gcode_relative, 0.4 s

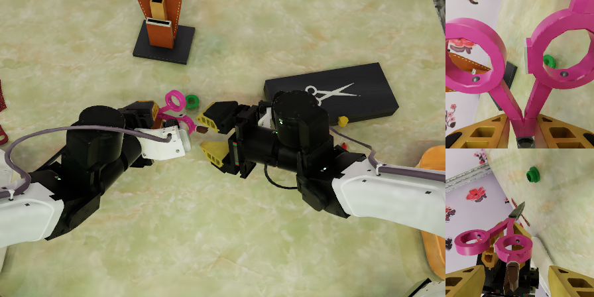R 304 6 123, 40 84 -36, -49 -13 -86, 49. L 347 95 104, 81 -39 -44, -55 -23 -80, 18. Camera 2 3 707, 42 -4 -91, -2 -100 4

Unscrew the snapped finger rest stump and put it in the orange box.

T1 G91 G1 X0.2 Y0.5 Z0.9 A-0.1 B0.0 C0.4 S6.9
T2 G91 G1 X-0.1 Y0.4 Z-0.5 A0.1 B0.1 C-0.2 S0.0
